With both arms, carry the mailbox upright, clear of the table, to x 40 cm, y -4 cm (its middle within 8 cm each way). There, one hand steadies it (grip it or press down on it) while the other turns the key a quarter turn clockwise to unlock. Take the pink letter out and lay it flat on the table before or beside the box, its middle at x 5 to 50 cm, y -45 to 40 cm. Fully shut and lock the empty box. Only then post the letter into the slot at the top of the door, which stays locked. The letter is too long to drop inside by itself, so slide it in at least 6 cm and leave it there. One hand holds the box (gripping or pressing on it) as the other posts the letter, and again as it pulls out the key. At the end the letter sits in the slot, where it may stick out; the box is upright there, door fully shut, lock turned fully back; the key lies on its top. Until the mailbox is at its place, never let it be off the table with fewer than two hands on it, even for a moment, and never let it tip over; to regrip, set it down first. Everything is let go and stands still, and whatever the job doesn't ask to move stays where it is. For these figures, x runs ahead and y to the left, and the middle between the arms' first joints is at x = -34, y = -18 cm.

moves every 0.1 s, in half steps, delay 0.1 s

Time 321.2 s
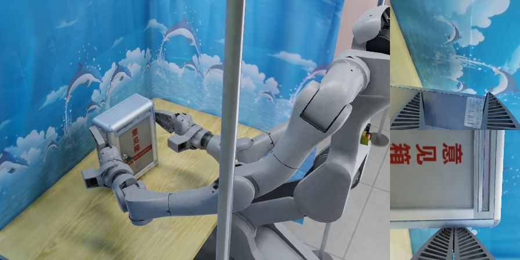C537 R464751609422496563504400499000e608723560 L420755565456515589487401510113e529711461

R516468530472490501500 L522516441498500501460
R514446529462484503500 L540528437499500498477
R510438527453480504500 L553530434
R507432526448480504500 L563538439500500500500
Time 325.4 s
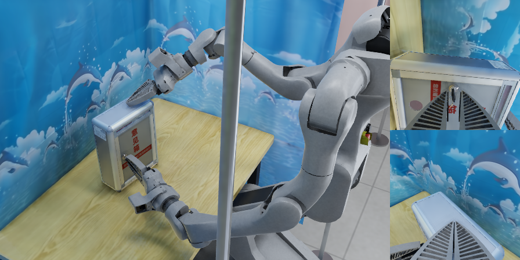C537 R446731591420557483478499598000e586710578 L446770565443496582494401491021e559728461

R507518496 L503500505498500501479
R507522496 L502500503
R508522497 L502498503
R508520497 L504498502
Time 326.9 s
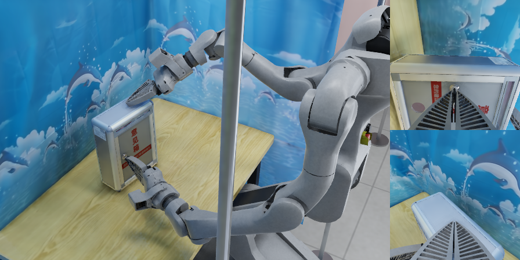C537 R446731591419556483478498598000e586710578 L446770566442502582505400506004e561728460

R508520495 L502500496453500537497
R508520495 L502500496453500537497
R508520495 L502500496453498537497
R508520495 L502500496453498537497
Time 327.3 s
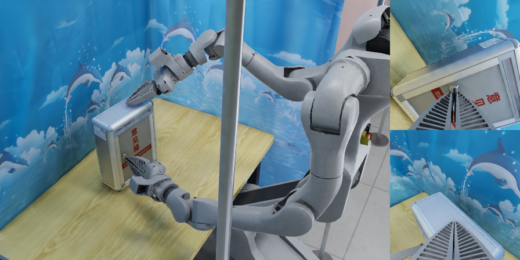C537 R446731591419556483478498598000e586710578 L446770566440514579531414540004e566728455

R508520495 L501500494453500537497
R508520495 L500500496453500537497
R508520495 L500500496453500537497
R508520495 L500500496453500537497
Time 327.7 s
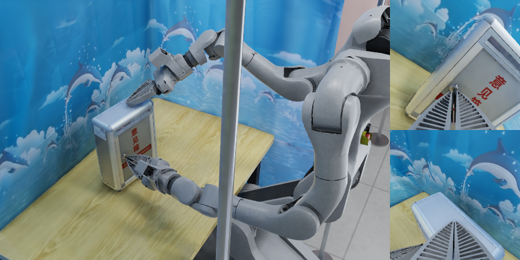C537 R446731591419556483478498598000e586710578 L446770566435524572551444565004e567727452

R508520495 L500500496453500537497
R508520495 L500500496453498537497
R508520495 L500500496453498537497
R508520495 L498500494453500534497
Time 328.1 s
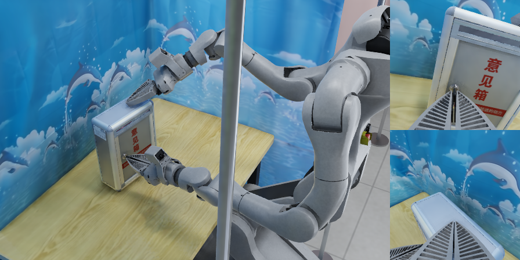C537 R446731591419556483478498598000e586710578 L446770565427528562561486578004e565726450

R508520495 L498500494457500532497
R508520495 L498500494471498521497e493500504
R508520495 L500502496486498511497
R508520495 L511502491495486503497
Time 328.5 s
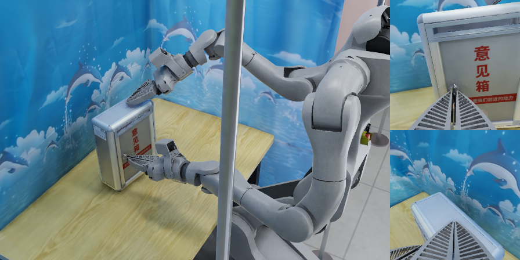C537 R446731591419556483478498598000e586710578 L446770565422529555561514578004e565726451

R508520495 L522500486500476500497
R508520495 L531502482502470499497
R508520495 L538502481500468500497
R508520495 L540502484502466499497
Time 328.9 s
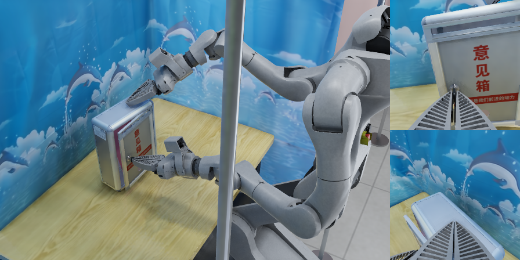C537 R446731591419556483478498598000e586710578 L452770562413528540545515588004e572729457

R508520495 L539502487502466499497
R508520495 L540502489502466499497
R508520495 L540502492502466499497
R508520495 L523502495501480497497
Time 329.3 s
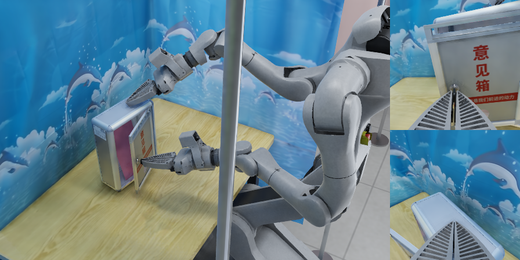C537 R446731591419556483478498598000e586710578 L461769561406528518523514596004e580731468

R508520495 L505502497501494497497
R508520495 L498504494
R508520495 L498504494
R508520495 L500502496
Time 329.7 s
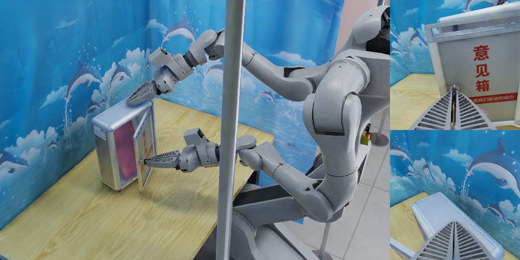C537 R446731591419556483478498598000e586710578 L461769561406529516521514597004e582732471

R508520495 L500502496
R508520495 L500502496
R508520495 L500502496
R508520495 L498502497
R508520495 L498502497
R508520495 L500502496500500500540
R508520495 L500500496500500500540
R508520495 L503490493502510499540
R508520495 L504480491503520498540
R508520495 L506472480505528497540
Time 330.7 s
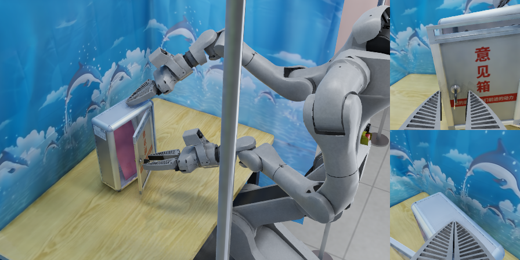C537 R446731591419556483478498598000e586710578 L461767559407530523527512596063e582731464

R508520495 L509468477505534497540
R508520495 L502468470505536497540
R508520495 L495474465504538495527
R508520495 L474484455502538496511
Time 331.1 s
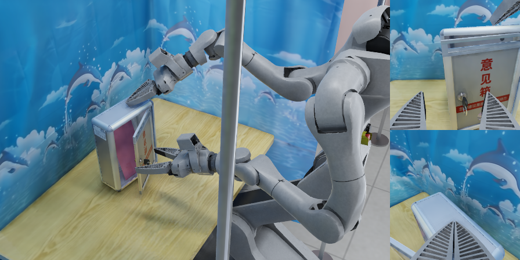C537 R446731591419556483478498598000e586710578 L460761553417531546550505587117e580725445

R508520495 L458492449502540499500e463448415
R508520495 L448494443502538499500
R508520495 L445498443503538498500
R508520495 L438496451502534499500
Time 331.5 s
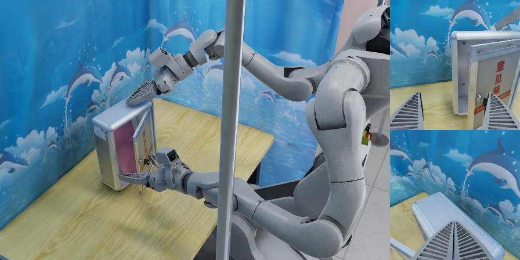C537 R446731591419556483478498598000e586710578 L450760542434531568572501570118e571715431

R508520495 L432490460502532499500
R508520495 L426488492501524502500
R508520495 L419488514500516504500
R508520495 L450486537501510502500
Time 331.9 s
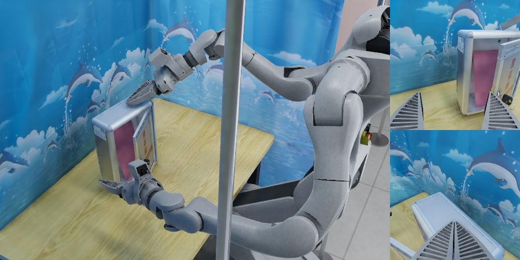C537 R446731591419556483478498598000e586710578 L438761539447532579583499556118e557710429

R508520495 L476482544500506504500
R508520495 L525492548
R508520495 L556494543
R508520495 L583502530
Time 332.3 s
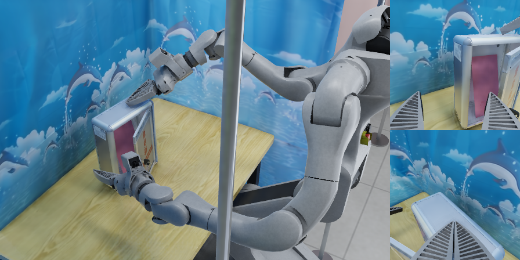C537 R446731591419556483479498598000e586710578 L439757547448530580584501554118e554710431

R508520495 L599508518
R507520493 L597512515
R507520493 L593514517499498498500
R507520493 L572518532503488501500
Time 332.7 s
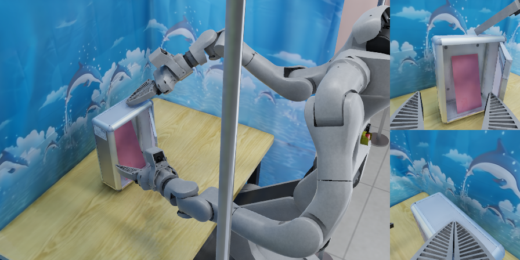C537 R446731591419556483479498598000e586710578 L457758551448530580584501554118e565713429

R507520493 L556526543507480503500
R507520493 L536522553511472507500
R507520493 L522522557513466509500
R508520495 L517524560513466509500
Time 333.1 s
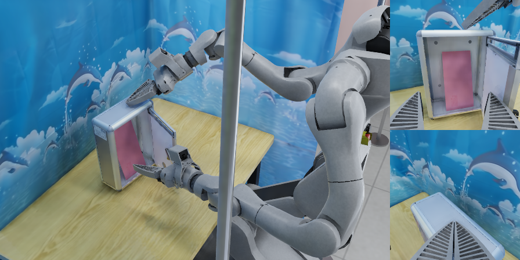C537 R446731591419556483479498598000e586710578 L466764561433524570573501569118e576720437

R508520495 L514524560513466509500
R507520493 L506506536509478506500
R507520493 L500494514506492501500
R508520495 L495490503
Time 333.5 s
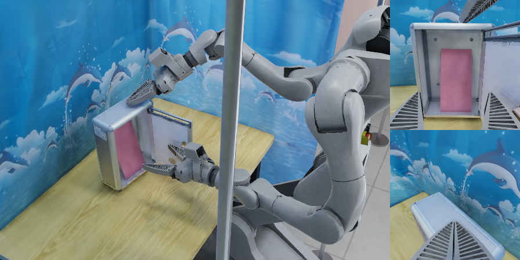C537 R446731591419556483479498598000e586710578 L468768568422518560561500579118e582727449

R508520495 L497492502
R508520495 L497494502
R508520495 L498494501
R507520493 L498496501
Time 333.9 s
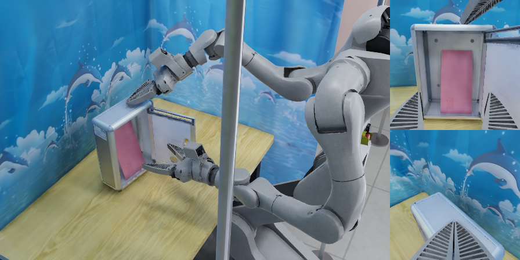C537 R446731591419556483479498598000e586710578 L468768569422518560561500579118e582727450

R507520493
R508520495
R508520495
R508520495
R508520495 L473510522503504505500
R507520493 L446522546507506512500
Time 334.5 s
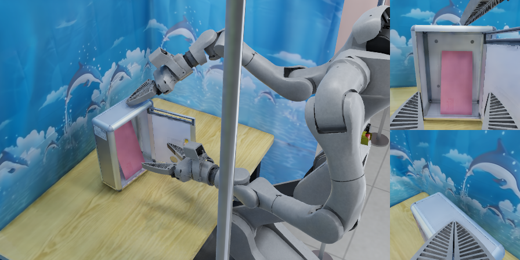C537 R446731591419556483479498598000e586710578 L466769570422516561562500579118e578728453

R507520493 L433524559510506512500
R508520495 L431520560510508512500
R508520495 L431516560508506509500
R508520495 L432516557505502504500
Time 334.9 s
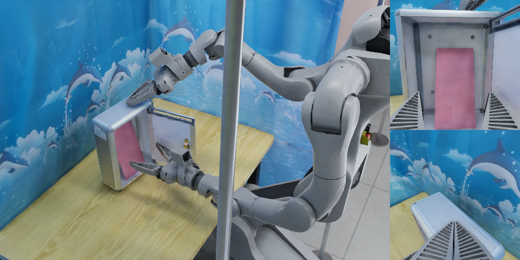C537 R446731591419556483479498598000e586710578 L453775580424507565565501576118e564729466

R508520495 L439510557
R507520493 L443508552
R507520493 L457500541
R508520495 L468494532
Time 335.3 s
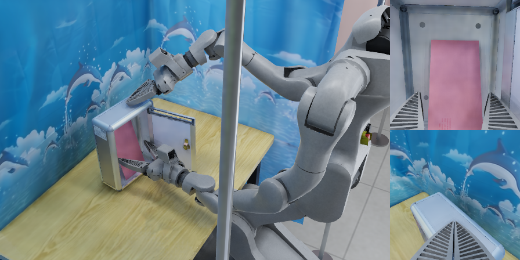C537 R446731591419556483479498598000e586710578 L442778589424506565565500576118e551727480

R508520495 L478496526
R508520495 L482498521
R508520495 L490496514501502502495
R507520493 L495496508501502502495
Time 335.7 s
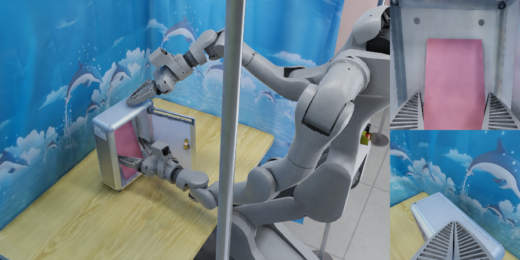C537 R446731591419556483479498598000e586710578 L438778593424505565565500576117e545724486

R507520493 L500498504500500500495
R508520495 L502500503500500500495
R508520495 L503504501499500498495
R508520495 L503508501499500498495
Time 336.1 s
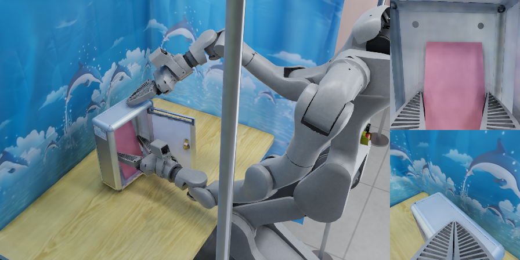C537 R446731591419556483479498598000e586710578 L438776594424504565565500576111e544723487

R508520495 L502508499499500498495
R507520493 L501506497499500498495
R507520493 L502506499499500498509
R508520495 L501504497
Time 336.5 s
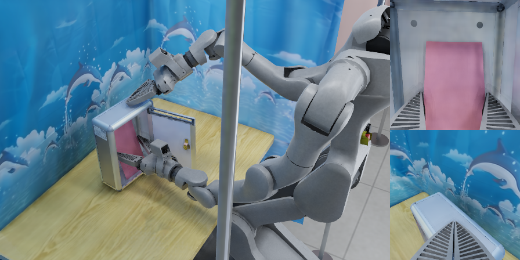C537 R446731591419556483479498598000e586710578 L438777594425505565566500576111e545723487

R508520495
R508520495
R508520495
R507520493
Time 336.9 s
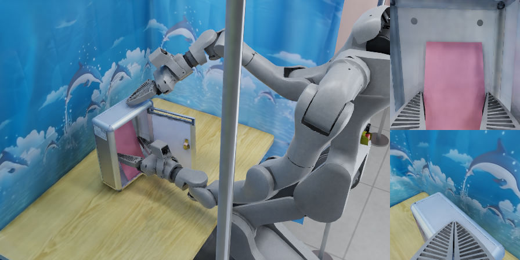C537 R446731591419556483479498598000e586710578 L439778593425505565565500576111e546724485

R508520495 L497478488
R508520495 L497460476
R508520495 L514464455498500497500
R508520495 L534476445493500493500
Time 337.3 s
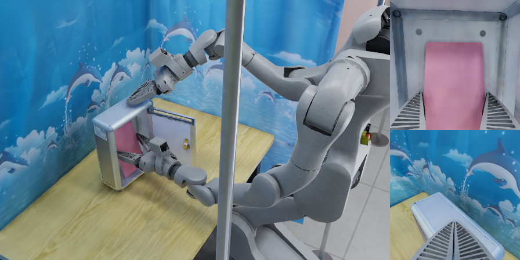C537 R446731591419556483479498598000e586710578 L439771590425506565566500576111e552726476

R507520493 L557488433488500489500
R507520493 L571494425487500487500
R508520495 L576502421486500485500
R508520495 L576508421485500484500
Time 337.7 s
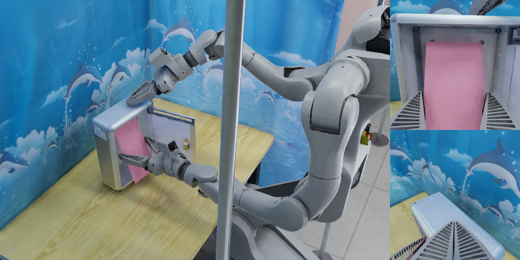C537 R446731591419556483479498598000e586710578 L450768576425518564565500576111e566728458

R508520495 L566518425483496477500
R508520495 L558528430480494472500
R508520495 L553532434477494472500
R508520495 L548534434477494472500
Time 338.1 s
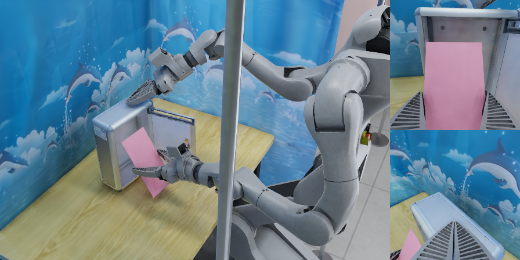C537 R446731591419556483479498598000e586710578 L462773561428539558562499578111e576725446

R508520495 L546534435476494470500
R508520495 L545532436476494470500
R508520495 L544530439479494471500
R508520495 L544528439479492471500
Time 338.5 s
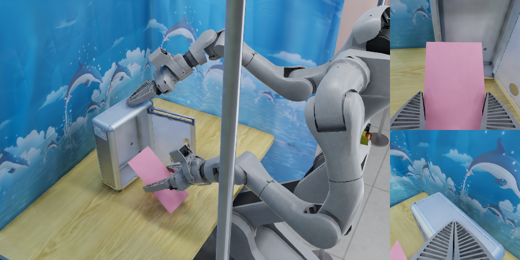C537 R446731591419556483479498598000e586710578 L472782547438563546559499581111e578725445

R508520495 L539526442479492471500
R508520495 L538526445480494472500
R508520495 L532534456482496476500
R508520495 L528540466486496478500
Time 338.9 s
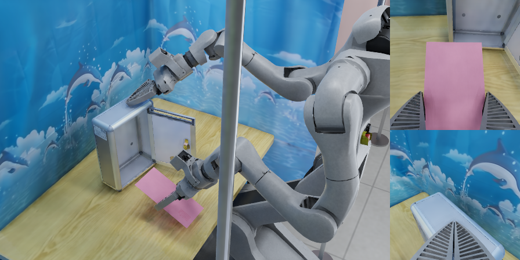C537 R446731591419556483479498598000e586710578 L480788537449579535555499583111e576727449

R508520495 L511552458484496482500
R508520495 L503556460484498486500e450484484
R508520495 L497546476491500494500
R508520495 L494534490496498498500
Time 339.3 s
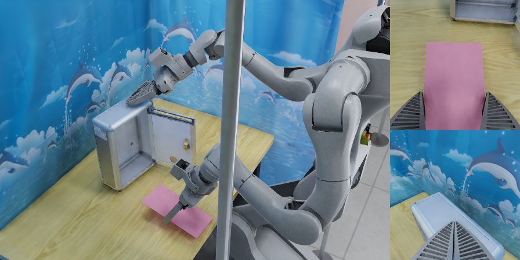C537 R446731591419556483479498598000e586710578 L485800531460588526554499584111e567724446

R508520495 L495516496
R508520495 L494502502e486492490
R508520495 L492496503e486492490
R508520495 L488496496
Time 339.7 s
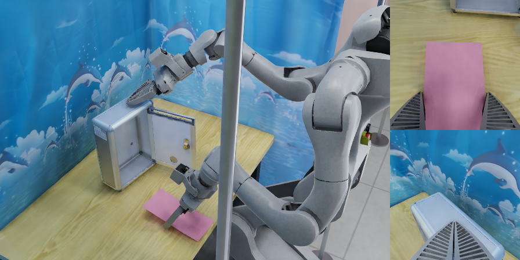C537 R446731591419556483479498598000e586710578 L485802530461589525554500584111e565723444

R508520495 L490496499
R508520495 L492496503
R508520495 L494498502
R508520495
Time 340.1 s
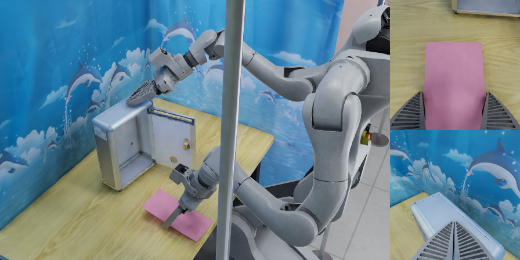C537 R446731591419556483479498598000e586710578 L485802530460588525554500584111e564723444

R508520495
R508520495
R508520495
R508520495 L500500500500500500514
R508520495 L500500500500500500509
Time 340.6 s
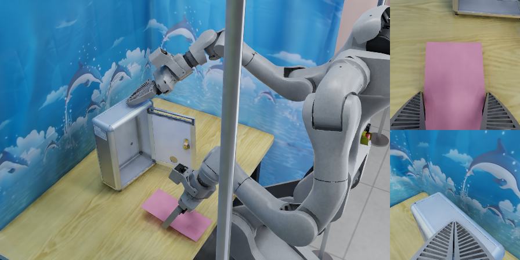C537 R446731591419556483479498598000e586710578 L484802530460588525553500585114e563722443

R508520495 L500494500502502503506e486480471
R508520495 L500488500504502507500e488470455
R508520495 L497472492509504518500
R507520493 L502458496516508525500
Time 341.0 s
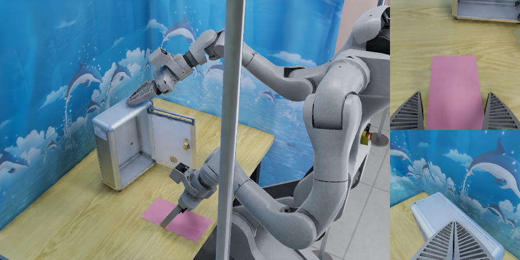C537 R446731591419556483479498598000e586710578 L482798531454584529554500584118e564717436

R508520495 L514454500519510526500
R508520495 L520454502519510526500
R508520495 L537452524519514523460
R508520495 L555452546519520519460
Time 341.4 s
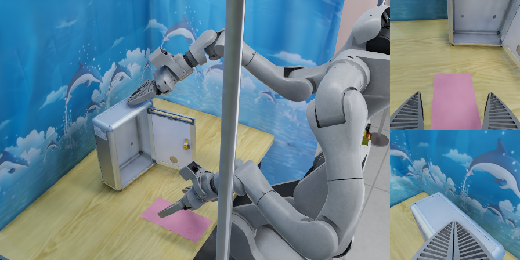C537 R446731591419556483479498598000e586710578 L484787534442568544560500580100e570708423

R508520495 L567450564520522516460
R508520495 L569448572520522516462
R508520495 L569446575520524516471
R508520495 L566444574520524516493
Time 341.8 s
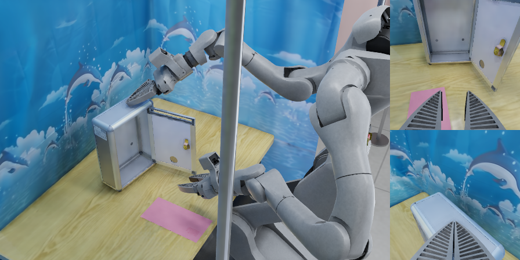C537 R446731591419556483479498598000e586710578 L497775548443553562573498568034e573703418

R508520495 L566442574518522517500
R508520495 L564442575518522517500
R508520495 L557448580516518514500
R508520495 L551454584514514510500
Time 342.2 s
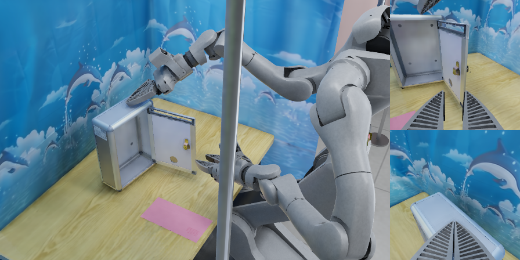C537 R446731591419556483479498598000e586710578 L511764564448538577583500556034e573705420

R508520495 L536458591509506506500
R508520495 L525462595
R508520495 L486470580
R508520495 L451476562
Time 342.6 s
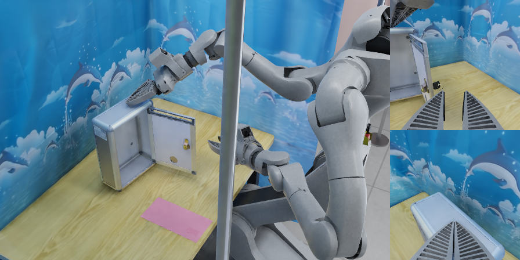C537 R446731591419556483479498598000e586710578 L517758582450534580585500553034e571713428

R508520495 L429488526e480520532
R508520495 L420494501e480502510
R508520495 L428502458
R508522495 L436504425
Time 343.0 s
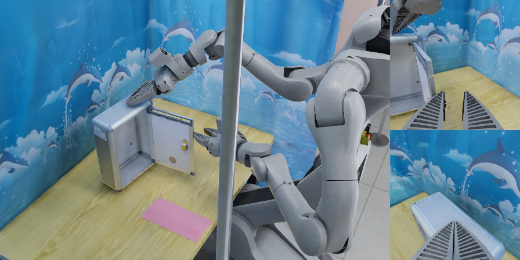C537 R446731591419556483479498598000e586710578 L501756582449533579584501554034e568714431

R508520495 L444508419
R508520495 L444512422
R508520495 L429510433
R508520495 L420510444
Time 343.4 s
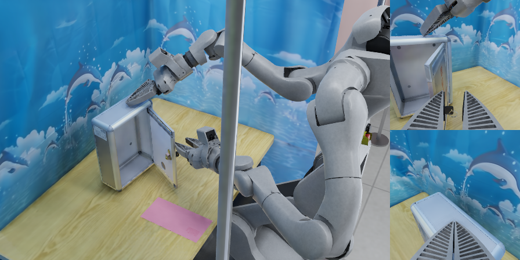C537 R446731591419556483479498598000e586710578 L486756567449533579584501554034e565707423

R508520495 L410510462
R508520495 L403510474498496501500
R508520495 L402516487499486506500e480528532
R508520495 L408526497498478508500
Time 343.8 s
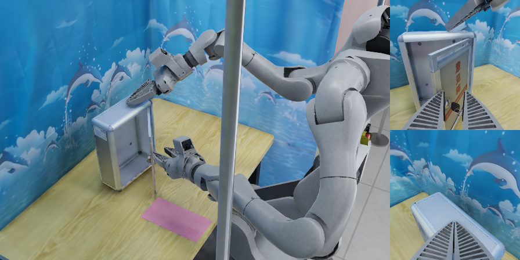C537 R446731591419556483479498598000e586710578 L470759560447534578583502556034e561706424

R508520495 L420532508499474510500
R508520495 L426530514499474510500
R508520495 L435528517498476508500
R508520495 L439522520500478507500
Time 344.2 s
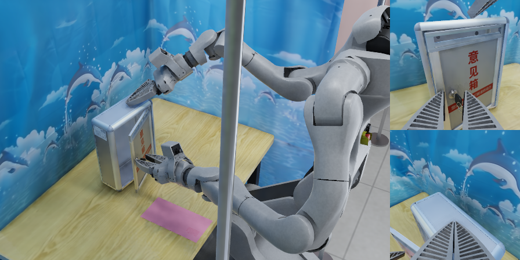C537 R446731591419556483479498598000e586710578 L454768562431532565571510570034e558715436

R508520495 L452510521500484507500
R508520495 L462502522499488506500
R508520495 L468498520500488504500
R508520495 L470502519500488504500
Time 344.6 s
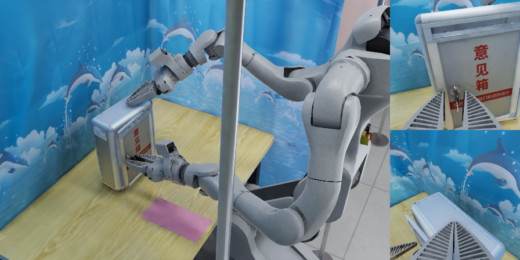C537 R446731591419556483479498598000e586710578 L446770565424530558563513576034e556720445

R508520495 L481502512499494503500
R508520495 L492496505
R508520495 L497496499
R508520495
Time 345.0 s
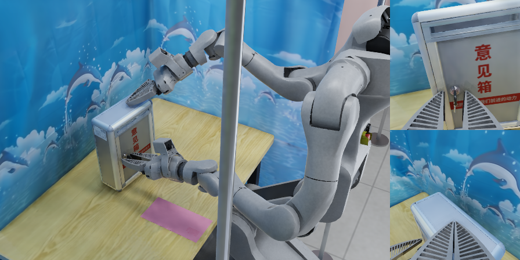C537 R446731591419556483479498598000e586710578 L444770567422529556561514578034e555722449

R508520495
R508520495
R508520495
R508520495
R508520495
R508520495
R508520495
R508520495
R508520495 L505502497500498500500
R508520495 L507500493500496500500
R508520495 L510502494
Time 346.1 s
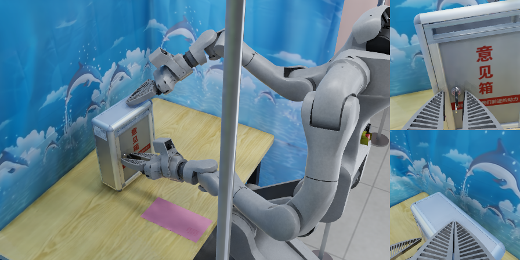C537 R446731591419556483479498598000e586710578 L444769566421528554560514579034e556722449

R508520495 L510504494499498498500
R508520495 L507504496
R508520495 L505502497
R508520495 L503502498500500500466
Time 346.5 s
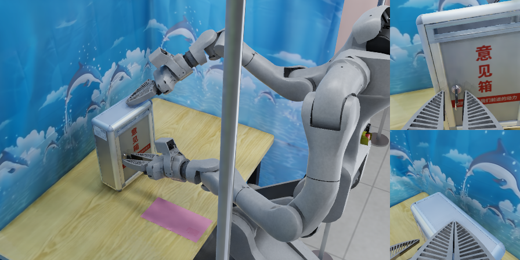C537 R446731591419556483479498598000e586710578 L445769565421529554559514579034e557722448

R508520495 L502504499500500500466
R508520495 L502502499500500500485
R508520495
R508520495
